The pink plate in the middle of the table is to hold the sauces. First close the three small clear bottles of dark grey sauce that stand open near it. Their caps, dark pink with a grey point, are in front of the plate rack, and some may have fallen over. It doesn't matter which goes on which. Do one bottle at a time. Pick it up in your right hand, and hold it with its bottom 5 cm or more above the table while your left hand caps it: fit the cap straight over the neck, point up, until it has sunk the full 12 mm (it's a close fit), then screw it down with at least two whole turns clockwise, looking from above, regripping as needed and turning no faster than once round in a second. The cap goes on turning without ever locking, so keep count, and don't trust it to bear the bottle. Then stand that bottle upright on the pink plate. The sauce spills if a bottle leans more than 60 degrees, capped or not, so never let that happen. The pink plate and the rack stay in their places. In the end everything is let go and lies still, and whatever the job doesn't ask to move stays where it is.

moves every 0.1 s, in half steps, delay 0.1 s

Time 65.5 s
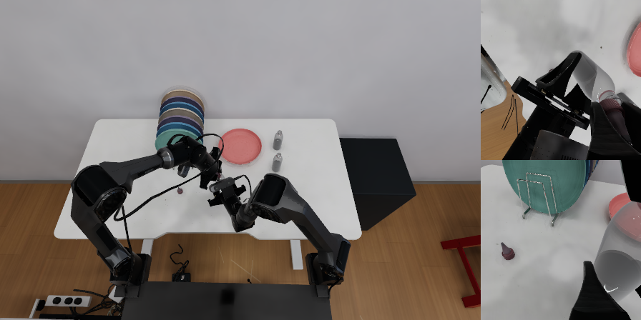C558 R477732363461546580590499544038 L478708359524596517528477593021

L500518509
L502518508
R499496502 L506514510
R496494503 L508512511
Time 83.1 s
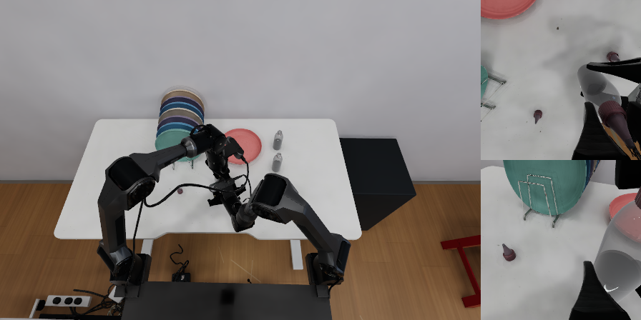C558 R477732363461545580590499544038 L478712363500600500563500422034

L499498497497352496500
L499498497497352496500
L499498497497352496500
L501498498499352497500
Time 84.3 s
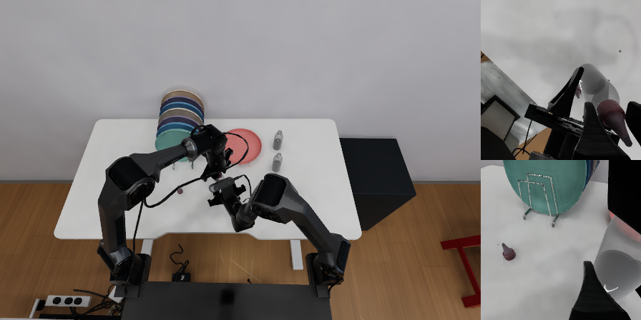C558 R477732363461545580590499544038 L478712361500600501562499579034

L500496500501500498476
L500502500501500498488
L500508500501500498490
L500508500500548500490
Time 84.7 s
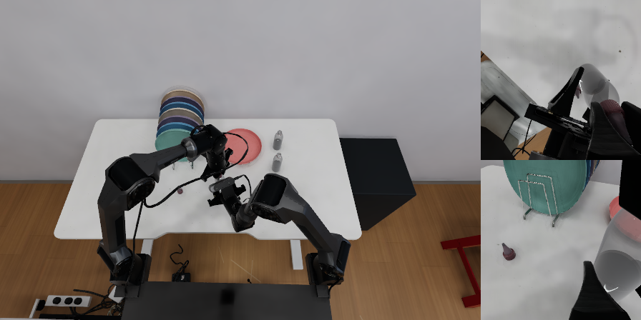C558 R477732363461546580590499544038 L478712361500600501562499579021

L498506499501596503490
L498504499503634504490
L497504501504644502490
L498504499501648503490
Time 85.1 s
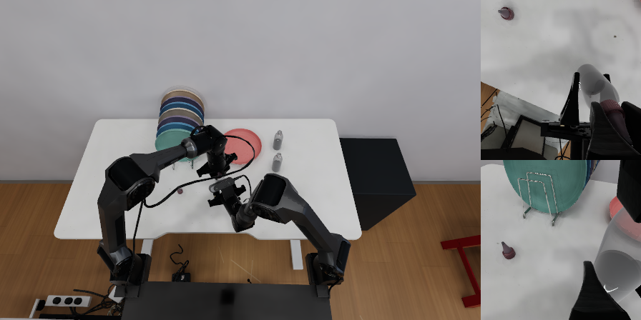C558 R477732363461546580590499544038 L478712361501600501592499540021

L498502499501648503490
L497502501503648504490
L497502501504648502490
L497502501504648502490
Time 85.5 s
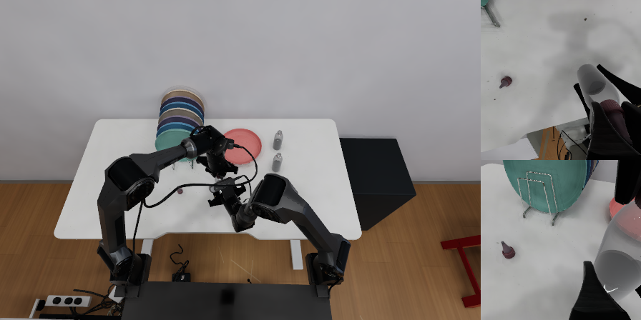C558 R477732363461546580590499544038 L478712362500600500591500460021

L497502501503650504490
R499496502 L497502501501648503490
L497502501501648503490
L497502501501648503490
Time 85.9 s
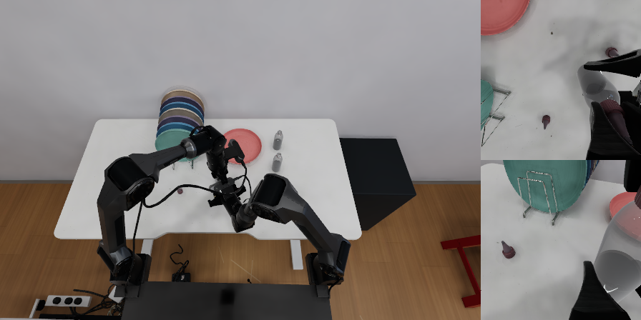C558 R477733363461546580590499544038 L478712362500600500531500405021

L499502502502648501490
L499502502501648503490
L499502502501648503490
L498502504501648503490
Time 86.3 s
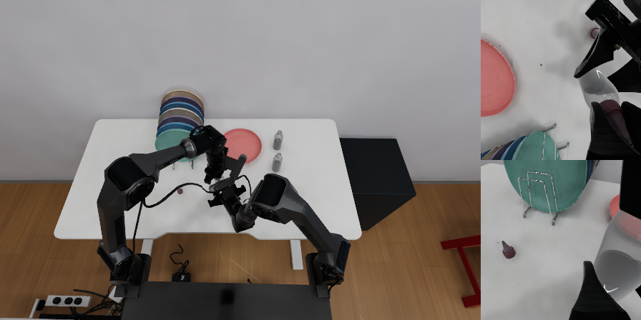C558 R477732363461546580590499544038 L478712362500600501451500413021

L499502502501648503490
L499498502501600503514
L497492501499552502514
L498486504499516502523
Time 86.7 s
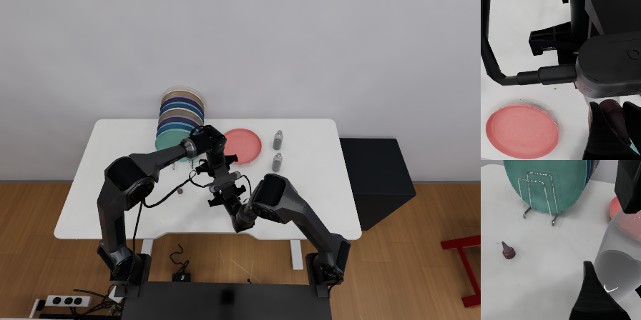C558 R477732363461546580590499544038 L479712362500600501406500466029

L497480501497504501515
L497452501500502500508
L497424501502502496500
L499390502511500488500
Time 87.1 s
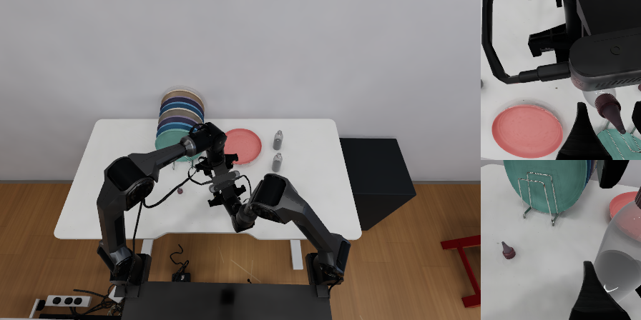C558 R477732363461546580590499544038 L479708362500600501405500469048

L500372500519502481500
L501408498515502485500
L501452498506502492500
L502486496
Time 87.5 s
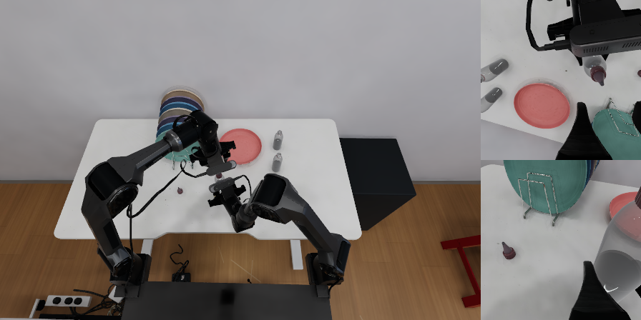C558 R477732363461546580590499544038 L479691363508599510405511469048

L502498496
L502498496
L501498498
hold
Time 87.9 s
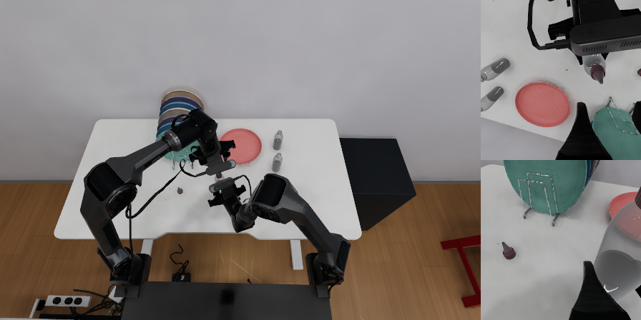C558 R477732363461546580590499544038 L479690363508599510405511470048

hold
hold
hold
hold
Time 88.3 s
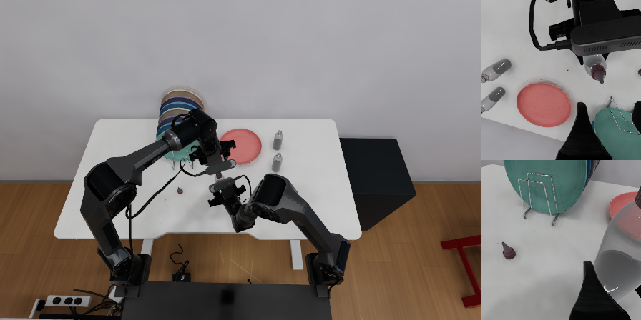C558 R477732363461546580590499544038 L479690363509599510405511470048

hold
R504502527
R509504555
R514504576
R514508580
R513514577
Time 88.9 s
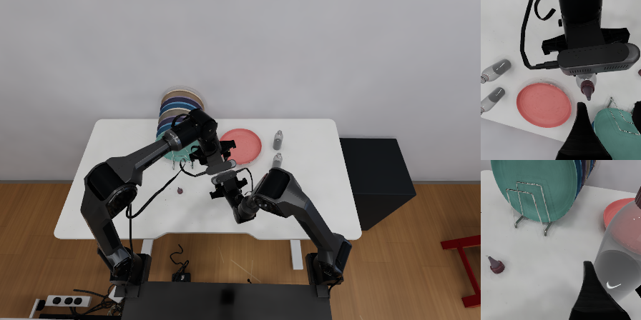C558 R479731372462544581590500543038 L479690363508599510405511470048

R512518576498496495490
R512520575498496495490
R514520576498496495490
R514520576498496495490
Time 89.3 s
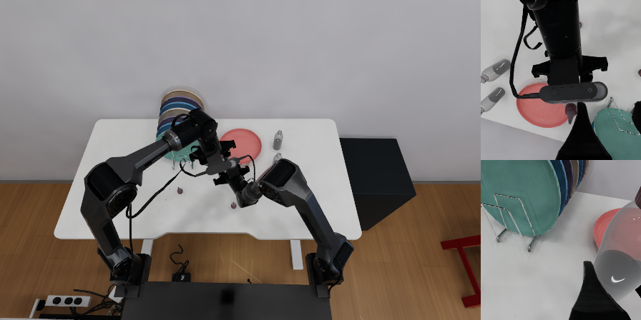C558 R481731386461544581590500543038 L479690363508599510405511470048

R514520576497496496490
R512520575497496496490 L503510499498484499500
R514520576497496496490 L508520498496468498500
R514518576 L513528498495454497500
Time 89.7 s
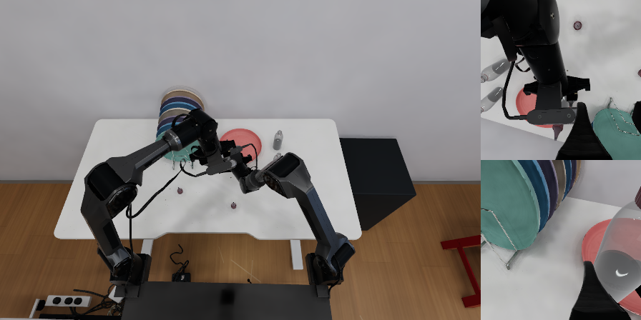C558 R484732399461544581590499544038 L479690363508599510406511467048

R514518576 L516534500493450496500
R514518576 L520536501496450495500
R514520576 L520536504498450495500
R516520576 L521536502499450493500
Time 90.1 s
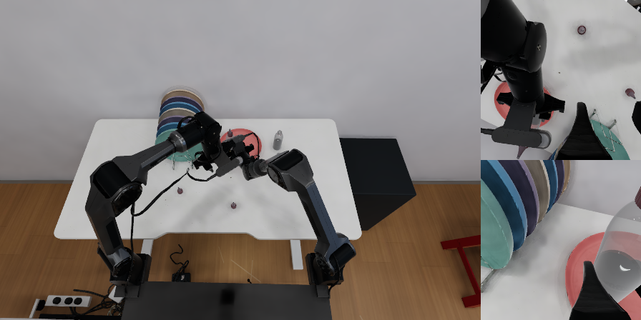C558 R486733412461544581590499544038 L480695362505600506418508443048

R516520576 L522536505499450493500
R516522576 L524536506499450493500
R513524573 L524536506499452493500
R510522546 L520524504503466495500
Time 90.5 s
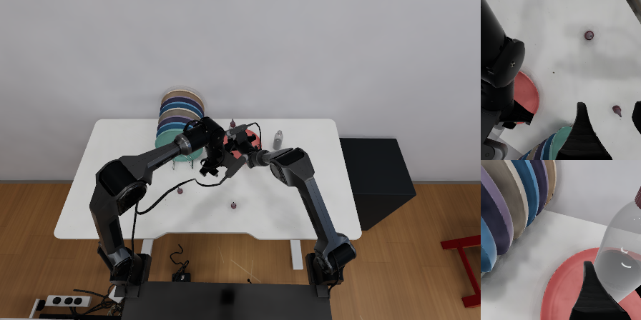C558 R488735426460544580590500544038 L481701362504600504437506422048

R507532533 L520524504503466495500
R504540527 L520526504503464495500
R502538522 L517522507503470495500
R504540514 L515524506503470495500
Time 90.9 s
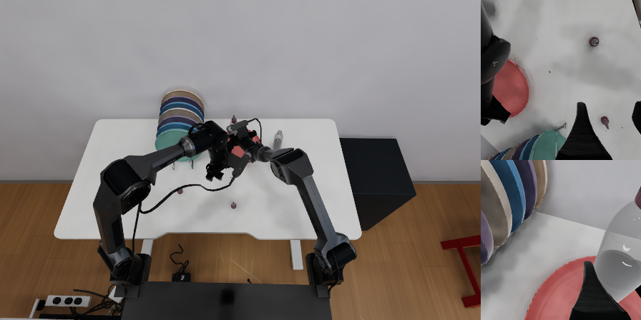C558 R489738432460545580589500545038 L483704361504600503454505411048

R503538506 L515524506503470495500
R502538505 L518524505504470493500
R501528503 L515518506506480494500
R501524503 L515514506505482496500
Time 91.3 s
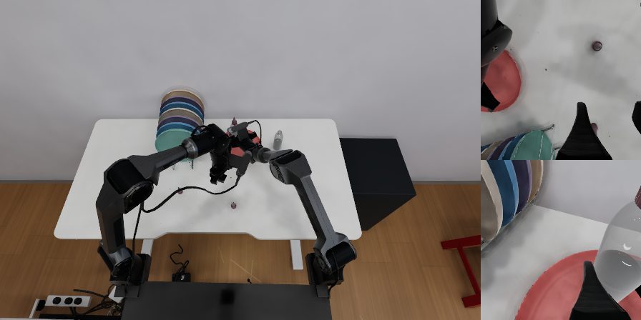C558 R489743433460546579589500545038 L483707361503600503469504405048

R501522503 L515514506505484496500
R500522504 L515514506505482496500
R501524503 L517514507506480494500
R501522503 L515516506506480494500
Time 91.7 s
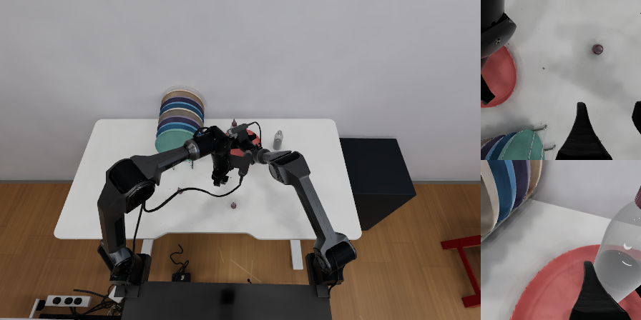C558 R489746433460547579589500545038 L484709360503600502478503402048

R501516503 L512512507505486496500
R500510504 L511508508505494496500
R500504504 L511506508506498497500
R500502504 L511502508507500495500
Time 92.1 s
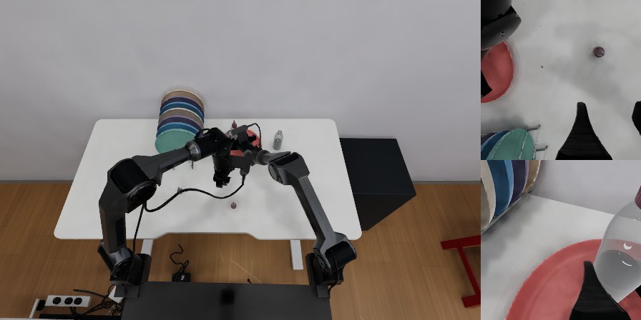C558 R489748433461547579589500545038 L484711360503600502485502401048

R503504504 L511502508507500495500
R501504503 L511502508507500495500
R502504501 L510500507506500497500
L504500505
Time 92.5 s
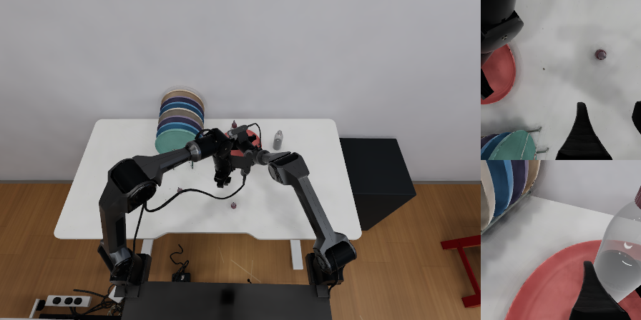C558 R489748434460547579589500545038 L485711360504600503486504401048

hold
hold
hold
hold
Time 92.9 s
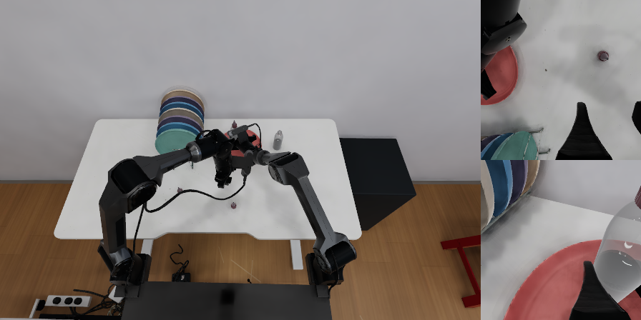C558 R489748434460546579589500545038 L486711361505600505485505401048

hold
R500500500501500498519 L503508499498484499500
R500500500501500498519 L506518497496468498500
R500500500501500498516 L508528493495456497500
L509536491494452499500
R512488477 L509540491493450501500
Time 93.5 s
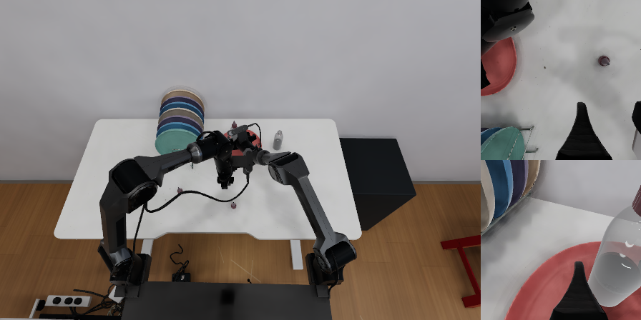C558 R489748434460546580589499545055 L487713360505600505502505400048

R522474455 L509540491493450501500
R531462437 L509540491494450499500
R535456435 L506540492496450500500
R538454437502496501513 L507540490496450500500
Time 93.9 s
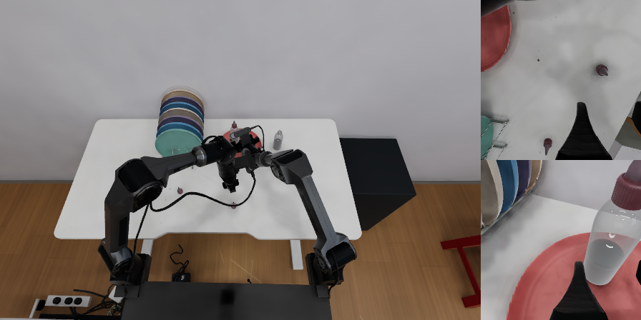C558 R493744427461546579589499545055 L488719359504600503530502405048

R544454439502494501513 L507538490496450500500
R550454445499492502507 L506538489496452500500
R554452449499490502500 L506538489496452500500
R558452454501486503500 L506538489496452500500
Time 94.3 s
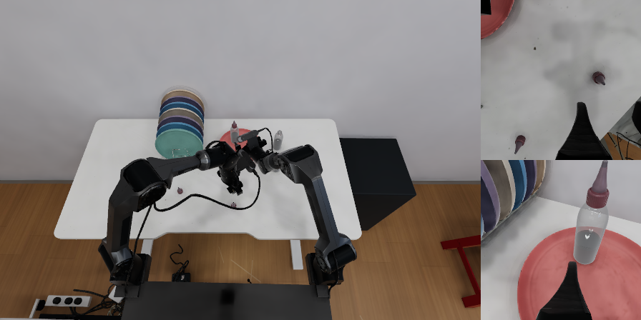C558 R500736418458546579588498548067 L489724357504600503555500417048

R561456453501484503500 L506540489495450502500
R562464451501484503500 L504538488495450502500
R563470450499482502500 L504538488495450502500
R565482446500482500500 L502538488496450500500
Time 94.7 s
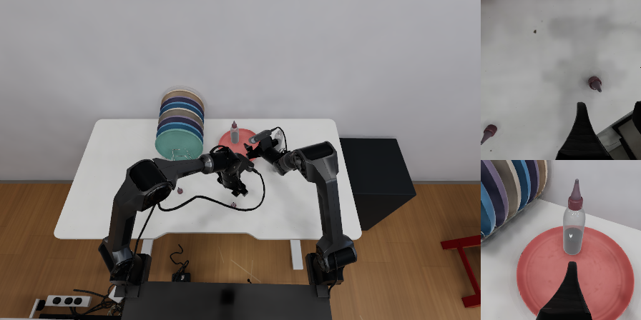C558 R511729412452544576584499554067 L489729355503600502576499435048

R568488445500482500500 L504538488496450500500
R566502444499482502500 L502538488496450500500
R566510444499480502500 L502538488496452503500
R563520445499480502500 L501538485496452503500
